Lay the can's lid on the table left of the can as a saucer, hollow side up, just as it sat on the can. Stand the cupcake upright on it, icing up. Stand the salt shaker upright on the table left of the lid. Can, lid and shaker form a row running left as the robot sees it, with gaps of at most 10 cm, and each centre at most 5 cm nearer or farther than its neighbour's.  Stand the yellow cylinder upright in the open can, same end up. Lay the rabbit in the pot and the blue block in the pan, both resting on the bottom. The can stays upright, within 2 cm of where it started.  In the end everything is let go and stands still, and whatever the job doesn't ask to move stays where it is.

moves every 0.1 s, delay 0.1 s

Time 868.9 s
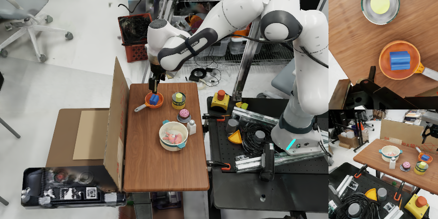C550 R496769505500600500460500408088e594645469

R502498500
hold
R499502500
R498502500
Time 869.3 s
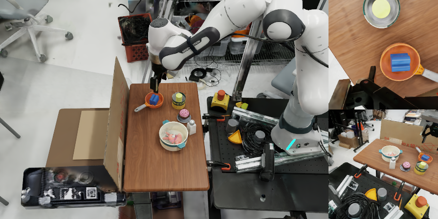C550 R497768505500600500460500408088e595644469

R498502500
R498502501
R498502501
R498501501
R498501501
R498501501
R498501501
R498501501
R498501501
R498501501
R498501501
R498501501
R498501501
R497500501
R497500501
R498500501
hold
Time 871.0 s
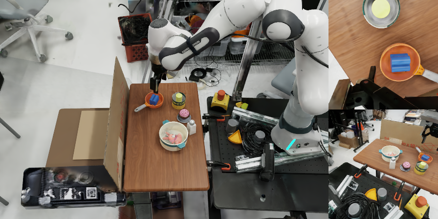C550 R496768505500600500460501408088e594644469

hold
hold
hold
hold
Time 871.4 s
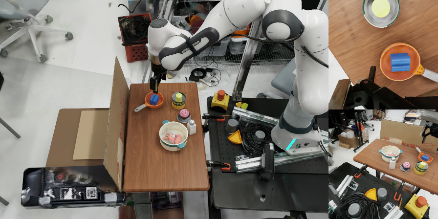C550 R496768505500600501460501408088e594644469

hold
hold
hold
hold
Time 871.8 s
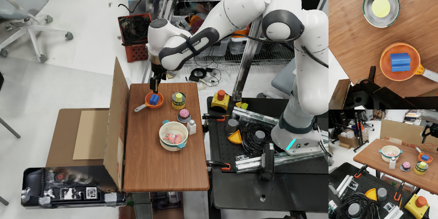C550 R496768505500600501460501408088e594644469

hold
hold
hold
hold
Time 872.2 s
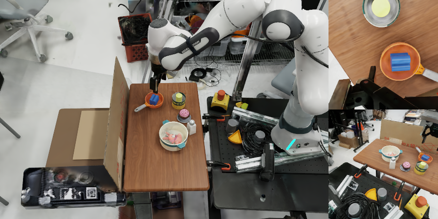C550 R496768505500600501460501408088e594644469

done
